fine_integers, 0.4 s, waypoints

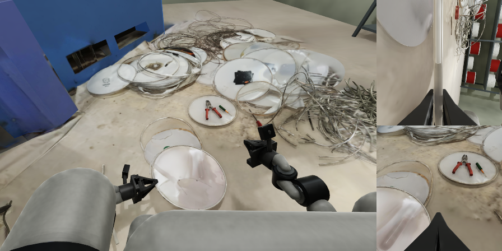R 462 -149 257, 85 40 -34, 42 -91 -1, 0. L 376 197 105, 48 -82 -30, 15 -26 95, 10. Base. Camera 64 60 748, 70 1 -71, 1 -100 0
46194,-14948,25725,-23285,-5121,-16252,0,37633,19716,10468,18288,4890,3665,973,0,0,0

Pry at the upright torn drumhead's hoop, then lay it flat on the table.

46194,-14948,25725,-23285,-5121,-16252,0,37856,19681,10520,18302,4904,3720,0,25,14,-2
